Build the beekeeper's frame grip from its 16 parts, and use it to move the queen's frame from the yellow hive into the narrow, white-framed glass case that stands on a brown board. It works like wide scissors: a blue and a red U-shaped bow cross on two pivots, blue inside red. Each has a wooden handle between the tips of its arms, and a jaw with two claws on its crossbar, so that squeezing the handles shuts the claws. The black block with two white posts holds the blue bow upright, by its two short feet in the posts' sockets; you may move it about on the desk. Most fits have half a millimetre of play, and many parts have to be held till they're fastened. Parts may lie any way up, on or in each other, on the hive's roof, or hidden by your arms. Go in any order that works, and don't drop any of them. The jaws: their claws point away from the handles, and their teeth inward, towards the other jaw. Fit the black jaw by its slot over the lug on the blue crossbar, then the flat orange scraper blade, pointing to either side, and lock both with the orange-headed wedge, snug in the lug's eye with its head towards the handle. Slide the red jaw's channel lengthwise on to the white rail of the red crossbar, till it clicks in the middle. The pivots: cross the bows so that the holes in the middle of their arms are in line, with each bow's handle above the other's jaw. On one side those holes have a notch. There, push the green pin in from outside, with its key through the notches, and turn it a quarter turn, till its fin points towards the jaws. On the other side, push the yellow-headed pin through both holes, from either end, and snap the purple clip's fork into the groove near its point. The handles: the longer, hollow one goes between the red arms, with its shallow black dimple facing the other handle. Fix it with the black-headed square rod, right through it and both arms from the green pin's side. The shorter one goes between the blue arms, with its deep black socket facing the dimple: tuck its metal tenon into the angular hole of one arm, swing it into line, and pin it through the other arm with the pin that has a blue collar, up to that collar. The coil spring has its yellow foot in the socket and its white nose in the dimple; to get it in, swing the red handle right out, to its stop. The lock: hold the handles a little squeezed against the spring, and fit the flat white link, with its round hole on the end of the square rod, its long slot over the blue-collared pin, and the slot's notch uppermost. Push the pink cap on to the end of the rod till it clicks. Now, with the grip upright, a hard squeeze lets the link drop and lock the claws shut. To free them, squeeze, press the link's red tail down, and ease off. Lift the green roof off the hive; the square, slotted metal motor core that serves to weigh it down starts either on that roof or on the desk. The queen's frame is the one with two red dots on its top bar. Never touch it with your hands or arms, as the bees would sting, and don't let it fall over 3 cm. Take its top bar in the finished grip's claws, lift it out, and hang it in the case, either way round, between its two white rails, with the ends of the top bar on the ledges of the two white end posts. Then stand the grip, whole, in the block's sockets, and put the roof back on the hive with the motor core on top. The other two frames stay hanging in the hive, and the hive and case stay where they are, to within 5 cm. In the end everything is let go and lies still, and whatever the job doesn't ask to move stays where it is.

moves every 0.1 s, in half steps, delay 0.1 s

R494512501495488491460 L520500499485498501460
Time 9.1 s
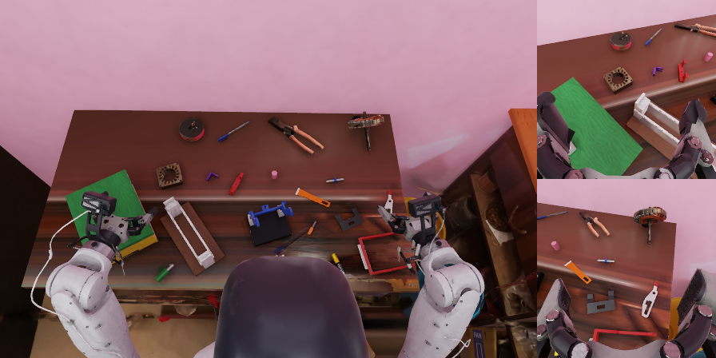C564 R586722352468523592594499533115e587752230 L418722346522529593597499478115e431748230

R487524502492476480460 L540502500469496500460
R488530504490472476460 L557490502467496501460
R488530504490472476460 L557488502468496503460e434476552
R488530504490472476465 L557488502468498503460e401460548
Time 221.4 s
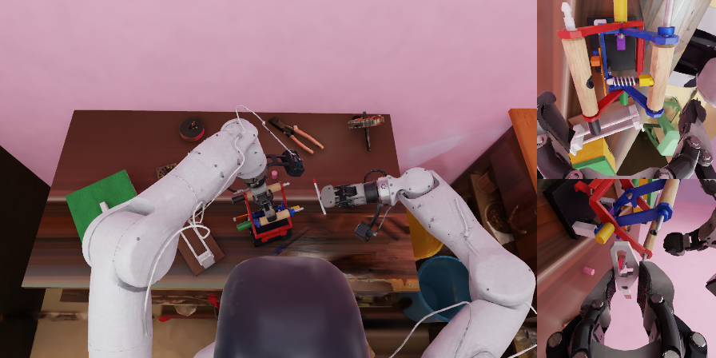C564 R534738348406533493468406491024e616683283 L503730346522597493534486407119e450639289

R474488498500494513490
R479488498500494513490
R481490498500496513490
R480492497501496511490
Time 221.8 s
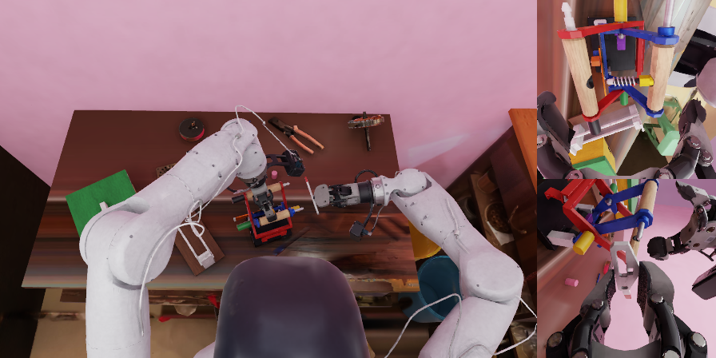C564 R529735348403523490478403490024e614686285 L504730346523597493534485407119e449640289

R483492497501496511490
R484490499501496511490
R486492498500496509490
R488494499501498506490
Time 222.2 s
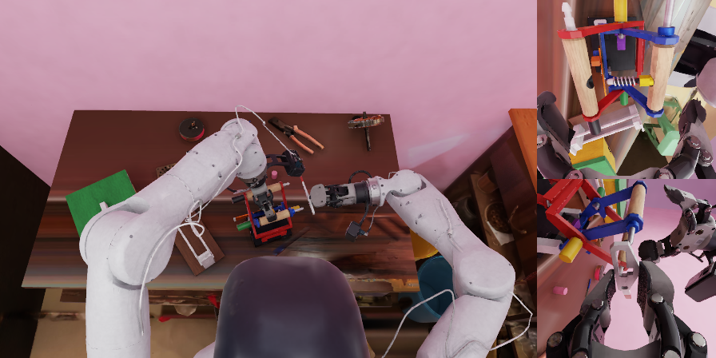C564 R527733347402516487485402490024e612690287 L504730346523597493534485407119e449640289

R491494500500494518490
R491492500499490532490 Le491506505
R491504500498494519490 Le491506505
R495508503
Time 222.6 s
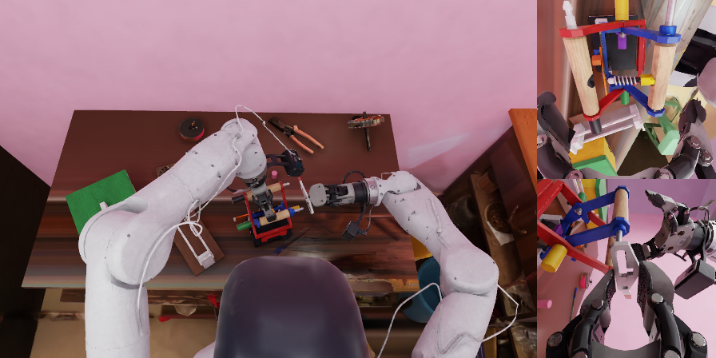C564 R525732346402502483500400490024e608694289 L504730346523597493534486407119e448640290

hold
R499496503
hold
hold
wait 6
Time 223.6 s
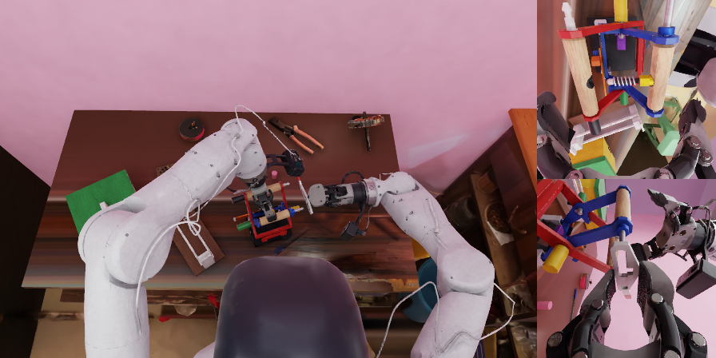C564 R525731347401502483500401490024e608695289 L504730346523597493534486407119e448641290

hold
L502516499
L506532499
L507542496
L506540495
L504530495
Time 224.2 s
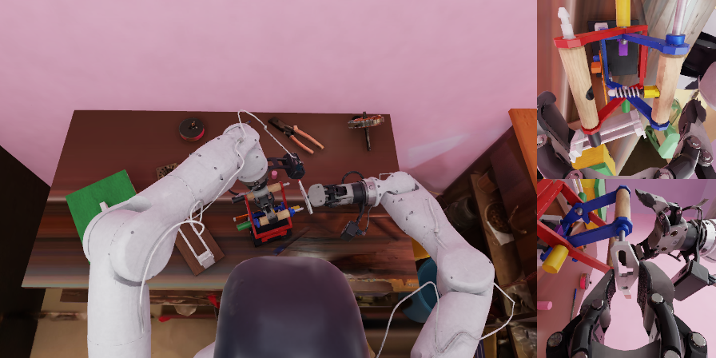C564 R525731347401502483500401490024e608695289 L505736346523597494534486407119e449642291

L504514494503500501486
L504502494506500504486
L502494495509502504484
L503496492509502504491
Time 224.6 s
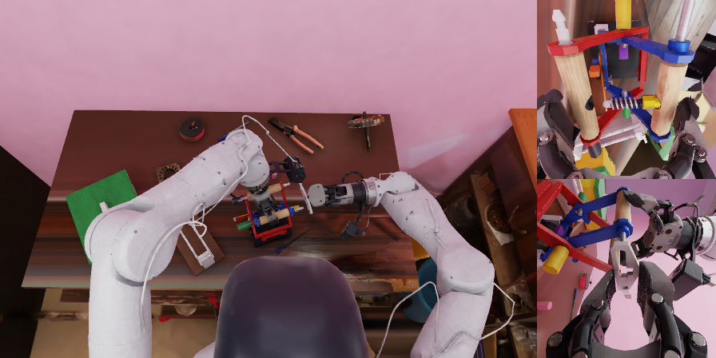C564 R525731347401502483500401490024e608695289 L506737345521598498534491406104e449641290

L503498492509500504489
L501498493509500504491
L501498493509500504488
L501498493509500504491
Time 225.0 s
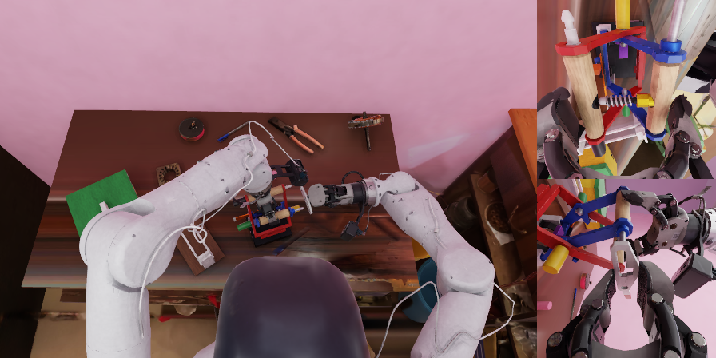C564 R525731347401502483500401490024e608695289 L506736345519598503534497406095e450637288

L501500493511500503484
L500500491511500503486e495486491
L500500491509500504481e497488490
L501500493509500504484
